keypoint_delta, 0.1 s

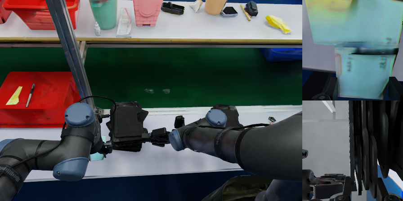R 22 767 369, -100 6 2, 6 100 -1, 27. L -163 776 287, 0 100 0, 98 0 21, 56. Camera 904, 5 81 59, 100 -6 0

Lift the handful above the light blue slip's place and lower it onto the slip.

R507489505503511500497457500 L500500500460500492540500509
